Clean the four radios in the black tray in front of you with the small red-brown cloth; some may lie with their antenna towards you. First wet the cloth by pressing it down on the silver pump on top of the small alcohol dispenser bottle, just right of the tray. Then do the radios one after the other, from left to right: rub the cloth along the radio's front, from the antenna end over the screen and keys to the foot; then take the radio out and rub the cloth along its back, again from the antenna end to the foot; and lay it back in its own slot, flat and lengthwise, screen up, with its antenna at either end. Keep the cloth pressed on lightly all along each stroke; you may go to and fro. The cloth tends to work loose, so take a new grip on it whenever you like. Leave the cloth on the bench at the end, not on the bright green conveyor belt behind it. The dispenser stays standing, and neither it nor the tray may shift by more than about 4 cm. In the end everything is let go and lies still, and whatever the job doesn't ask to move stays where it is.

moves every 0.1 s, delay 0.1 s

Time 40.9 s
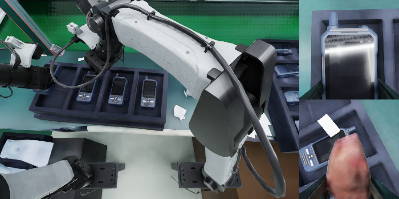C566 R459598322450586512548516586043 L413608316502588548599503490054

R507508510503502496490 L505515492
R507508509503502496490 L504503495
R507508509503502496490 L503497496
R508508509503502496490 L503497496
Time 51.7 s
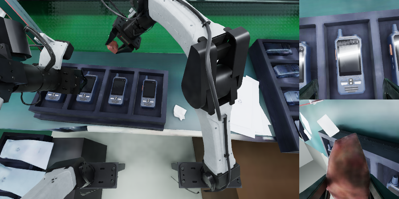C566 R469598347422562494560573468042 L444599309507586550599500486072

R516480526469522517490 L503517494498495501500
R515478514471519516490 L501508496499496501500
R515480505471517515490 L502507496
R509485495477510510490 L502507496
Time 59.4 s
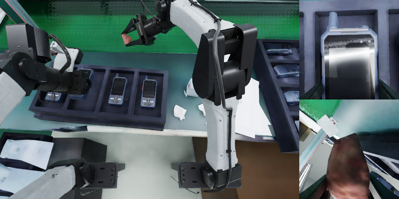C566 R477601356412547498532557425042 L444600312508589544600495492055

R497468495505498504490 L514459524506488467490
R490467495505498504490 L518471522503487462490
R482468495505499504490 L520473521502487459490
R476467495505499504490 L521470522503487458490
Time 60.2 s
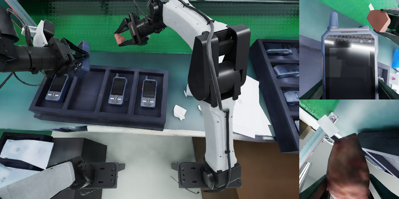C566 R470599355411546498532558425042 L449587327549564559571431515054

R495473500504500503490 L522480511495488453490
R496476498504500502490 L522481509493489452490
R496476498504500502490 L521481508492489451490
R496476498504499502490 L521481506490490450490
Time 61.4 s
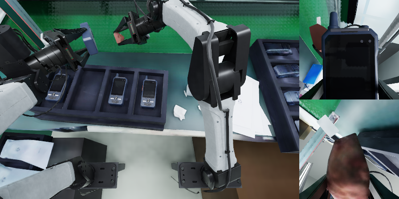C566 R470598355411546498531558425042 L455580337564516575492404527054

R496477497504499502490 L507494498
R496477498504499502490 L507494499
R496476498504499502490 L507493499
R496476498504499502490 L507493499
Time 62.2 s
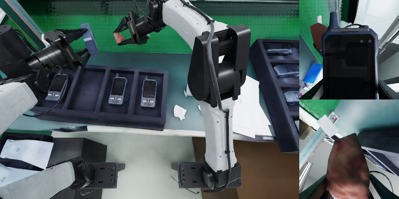C566 R470598355411546498531558425042 L456580336565516574492404528054

R496477498504499502490 L503492499
R496477497504499502490 L502493499
R496477498504499502490 L501492499
R496477498504499502490 L501492499
R496477498504499502490 L501492500
R496477498504499502490 L501492500
R496477498504499502490 L501492500
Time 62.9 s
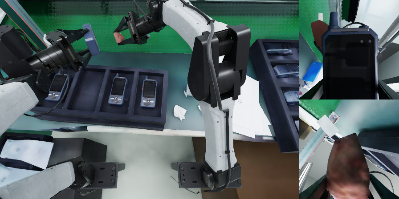C566 R470598355411546498531558425042 L457580336565516574492405529054

R496479498504499502490 L501492500
R496483497503499502490 L501492500
R497486497503499502490 L501492500
R498487497 L501492500
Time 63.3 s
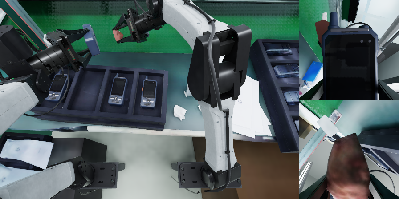C566 R470596355411545498531560426042 L457580336565516574491405529054

R499488498 L501493500
R499489498 L501494500
R499490498 L500496501
R499490498 L500497501
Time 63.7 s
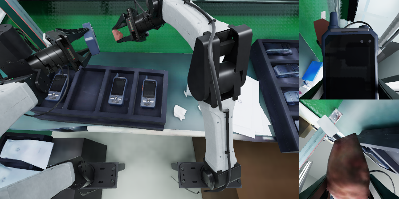C566 R470595355411545499531560426042 L457579336566516574492404528054

R485487498501500501490 L500497501
R471485497500499501490 L499497501
R464485495 L499497501
R465498493497500500490 L499497501
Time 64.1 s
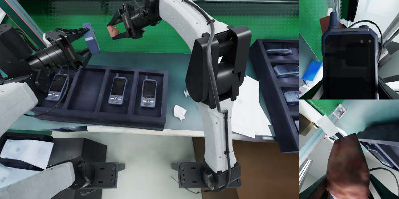C566 R463587354410543499531564430042 L457579336566516574492404528054

R474515493494502498490 L499497501
R480519496494503498490 L499497501
R482521495493503497490 L499497501
R482521491493502496490 L499498501
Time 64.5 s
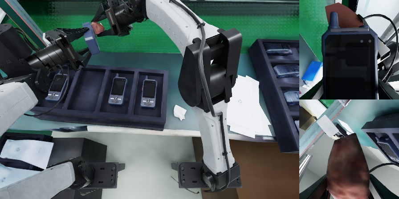C566 R455585352409541499530565430042 L457579336565516574492404528054

R488517483494501497490 L500498500
R494513474494500497490 L502497499
R499508465494499497490 L503496498502503500490
R499499461496498499490 L503496498503503500490
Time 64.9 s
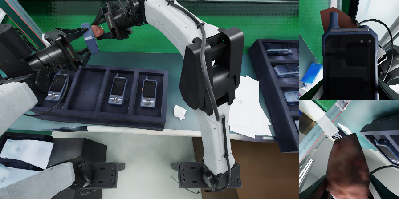C566 R456588350410544502529561426042 L457580336564517575491405529054

R499493459498497500490 L503496499502503500490
R499490456497495501490 L502497500
R498488455497494502490 L501498500
R497487454498493502490
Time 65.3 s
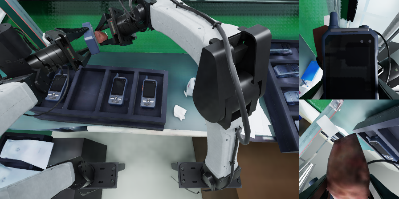C566 R460586342412546504528560425042 L457579336566515573491404528054

R497486453498493503490
R497485453498493503490 L499500502
R497485452498493504490 L498501502
R496485451498492504490 L498501502
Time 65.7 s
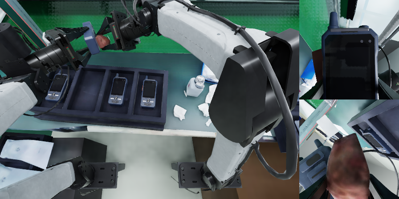C566 R463583334412547506528560425042 L458578336567515573491404527054

R497485450498492504490 L498502502
R497485450498492504490 L497502503
R493488459497491504490 L497502503
R490492468497491504490 L496503504500497501490
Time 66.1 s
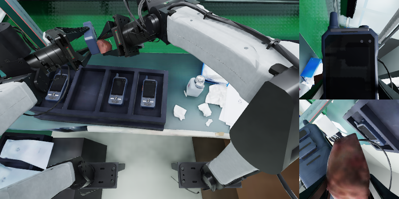C566 R466580327412547507527561425042 L458578335568514572492404527054

R488496473497491504490 L496504504500496501490
R488496473497491504490 L496505504499496501490
R488497473497491504490 L495506504499496501490
R488497474496491504490 L495506504499496501490
R488497474496491504490 L495506504499496501490
R488497474497490504490 L496506504499496501490
R502495473497490504490 L496506504499496501490
R515494473497490504490 L496506504499496501490
R537495487499489504490 L495506504499496501490
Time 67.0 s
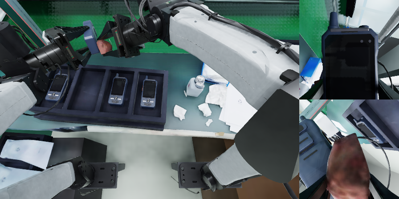C566 R467578323412547503529559425042 L458577335568514572492404526054

R555498511502491503490 L497505503
R553502523515486499490 L499505501
R535503521529477496490 L500505500
R515511510537469494490 L496509493499505513490
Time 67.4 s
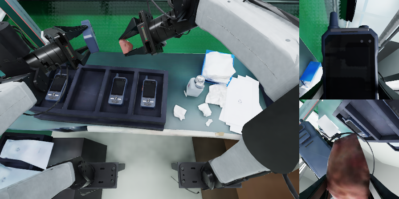C566 R485576324415552495539558428042 L457577336565515574492404526054

R507514505541467493490 L493514486499510526490
R506517505542468491490 L490507482508515539490
R507519504541469488490 L485496483518520546490
R506521503540469486490 L482498485520522549490
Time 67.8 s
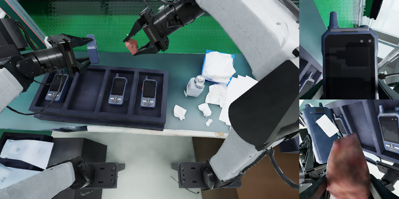C566 R487577324421561491561573470042 L457584329567542561518411542054

R506523502538469485490 L480504486519522549490
R507524502536470484490 L479511487515522549490
R508523502536470484490 L478515486511521548490
R509520501535471484490 L478516485508520548490
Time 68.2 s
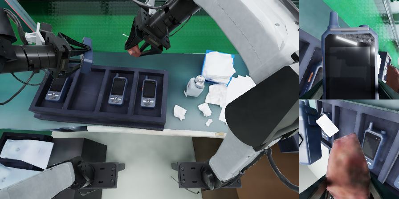C566 R489581323433574494573566517042 L452586323554565554564427524054

R510517499536471484490 L479516484506520547490
R512515496536471483490 L481514482505519547490
R512514495535471483490 L480513481504518546490
R509525495533472483490 L480524480502516544490
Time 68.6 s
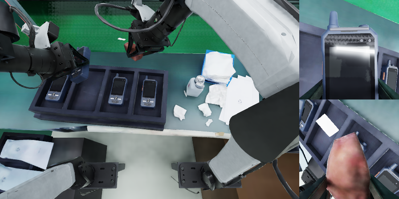C566 R490583323444583506569542559042 L448589318529581551593464505054

R506538496531474483490 L481540477498514542490
R502548495520482486490 L485553481495510530490
R500552495510489489490 L487554486494505520490
R502538496504495492490 L491551490495502511490
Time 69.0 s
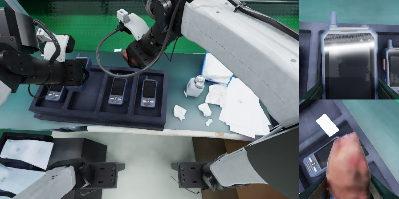C566 R488594323451585519557515581042 L444600314507586551600496493054

R505523496500497494490 L497548490495501506490
R504512497500499496490 L499535490495501503490
R504510498 L500523490495501501490
R503510498 L500510492496501501490
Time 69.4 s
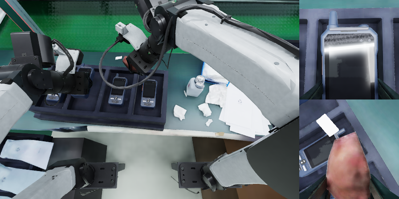C566 R489597322453586519556512582042 L444608313503587550600501492054

R503510497 L500504493496501500490
R503510497 L500504493496500500490
R502509497 L500503496
R502510497 L499501498
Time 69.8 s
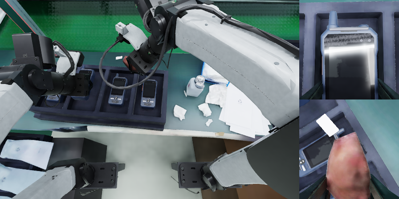C566 R489597322453586519556512582042 L444609312503588548600501492054

R502510497 L500501498
R502509497 L500501498
R503510497 L500501498
R502509497 L500501498
R502510497 L500501498
R502509497
R502509497
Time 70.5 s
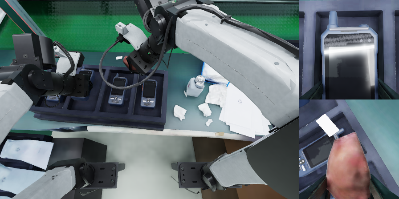C566 R489597322453586519556512582042 L444609312503588547600501492054

R502509497
R502509497
R502509497
R502509497
R502506498
R501503499
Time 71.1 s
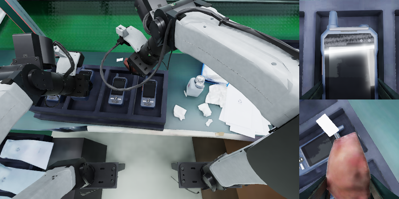C566 R490599321455587518556512582042 L444609312503588547600501492054

hold
hold
hold
hold
hold
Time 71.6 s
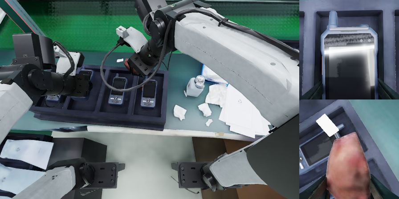C566 R490599321455587518556512582042 L444609312503588547600501492054

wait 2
L500509499
L500518498
L500527496
L500537489497500500490
L501537487496500500490
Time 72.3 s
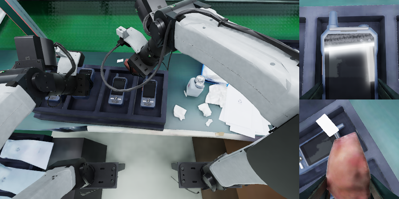C566 R490599321455587518556512582042 L443612313503586551600502492054

L501534488496500500490
L500528489496500500490
L500525489495500499490
L500521490495500499490
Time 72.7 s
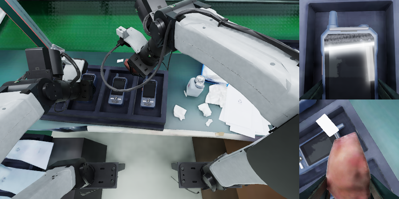C566 R490599321455587518556512582042 L444618312503586550600502492054

L500518491496500499490
L500516491497500500519
L500515491497500500519
L500515491497500499516
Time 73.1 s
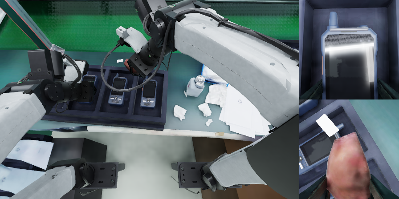C566 R490599321455587518556512582042 L443618312503586550600502492064

L500515490496500499500
L501516489496500499500
L500516489496500500500
L499495490495500500500
L499474492495500499500
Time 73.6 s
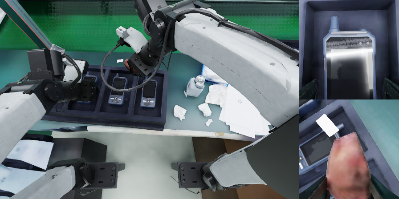C566 R490599321455587518556512582042 L444619311503588548600501492072

L496452499
L494439507504500500500
L488442499504500500500
L480446492503498500500
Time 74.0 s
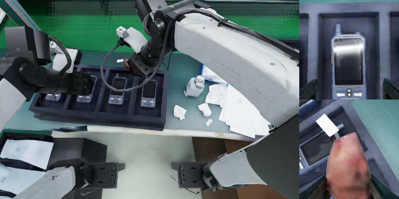C566 R490599321455587518556512582042 L443600311502589546600501492072

R483505503 L470456485503498500500
R467510505 L464464482503498499500
R454516507 L463486485
R452521512497502499490 L466502492502503499500
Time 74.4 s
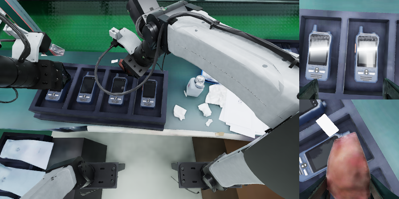C566 R481601321453587518552510585042 L430586305497587549600503501072

R460525513497504499490 L481509496500505498500
R468526513498505500490 L494510499499506498500
R482529510498505499490 L501508501500505497500
R491530508498504499490 L501507500500503497500
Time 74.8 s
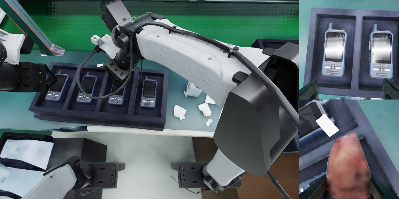C566 R469608323453586518552510584042 L425586304498587549600503497072

R499531505498504499490 L500507500499501497500
R504537499496503497490 L500508500
R507539496495503496490 L500508500
R506537497495502497490 L500508499
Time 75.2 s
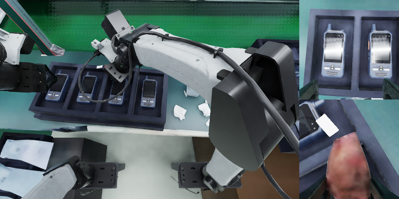C566 R469613324452585521553509584042 L425586304499587550600503497072

R504530487495502497490 L500508499
R502524477495502497490 L500507500
R501524467494502496490 L500508500
R500524457492502496490 L500508499
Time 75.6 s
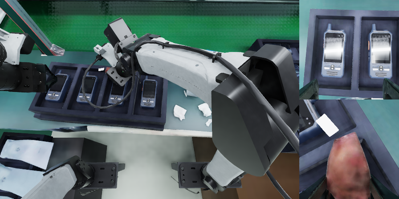C566 R469615322452584526554506584042 L425586304499587550600503497072

R499525452490501496490 L500508499
R500526451489501496490 L500508499
R500526452489501496490 L500508500
R500527451489501496490 L500508499
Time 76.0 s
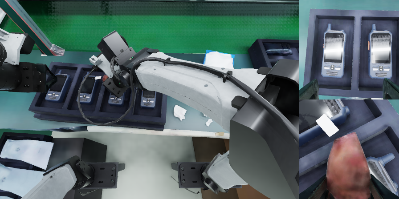C566 R467615312452583527554505584042 L425586304499587550600503497072

R500527451489501496490 L500507499
R501527451489501496490 L500507499
R501527450489501495490 L500507499
R502527450488501495490 L500507499
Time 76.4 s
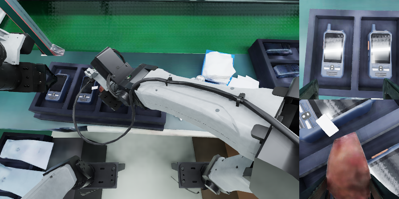C566 R466614301451583527555505584042 L425586305499587550600503497072

R503528461488501495490 L500507499
R505527472488501495490 L500507499
R506527480489501495490 L500507499
R506526480489500495490 L501506499
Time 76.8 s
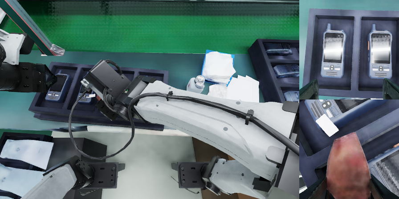C566 R465615297451583527555505583042 L425587305500587549600502497072

R506526480489500495490 L501506499
R506526480489499495490 L501506499
R506526480489499495490 L501506499
R506526480489499495490 L501506499
R506526480489499495490 L501506498
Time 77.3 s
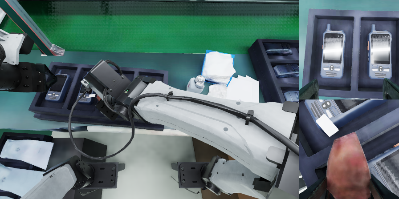C566 R465615296451583527556505583042 L425587305500587550600502497072

R506526480490499495490 L501505498
R506526480490499495490 L500503499
R506526480489499495490 L500502499
R506526481489499495490
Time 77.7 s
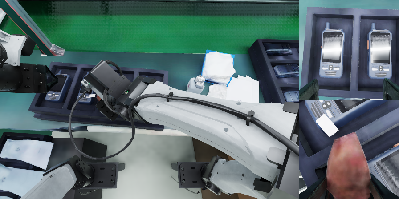C566 R465615296451583528556505583042 L425588304501587549600501496072

R506526480489499495490
R506526480489499495490
R506526481489499495490
R506526480489499495490
R506526480489499495490
R506526481489499495490
R506526480489499495490
R506500482489499495490
R506474484489499495490
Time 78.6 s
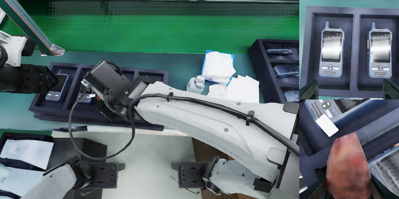C566 R466615296452584526556506583042 L425588304501587549600501496072

R504449492490501498490
R494424509495503505490
R498428529490512514490
R509446542482520518490
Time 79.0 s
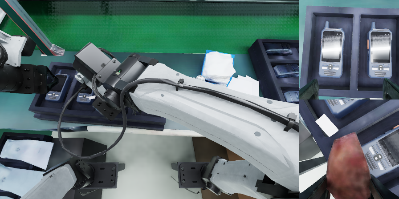C566 R469598294456588517557512581042 L425588304501587549600501496072

R520475547474526518490 L526502500500501500500
R519490543470526518490 L551504500500503500500
R516500541466525518490 L569503499
R516503540465525519490 L569501498501498501500
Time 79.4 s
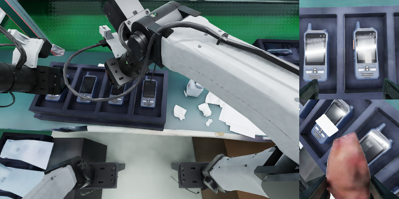C566 R478592308447584512572536559042 L437590305505588548599500489072

R516500542466526520490 L563504498501494501500
R516497542466526521490 L558508498500491501500
R516496544466526521490 L545515500500489502500
R517497544466526521490 L534522503501489502500
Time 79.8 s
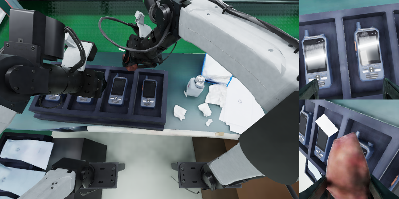C566 R487593324434575504575565516042 L465592304510587548598499481072

R518498545466527521490 L519530504500489502500
R519498545466527521490 L511532503500491503500
R520497546465527521490 L503520501500492503500
R522498546465527521490 L499508500500494503500
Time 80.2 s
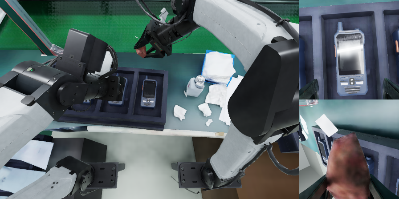C566 R494594339423563505560576474042 L471603305507588547599499486072

R522497540466526521490 L497499501502496502500
R522497534467525520490 L498498502502497502500
R520494523469522518490 L498498501502498502500
R520493516471520517490 L498498501502498502500
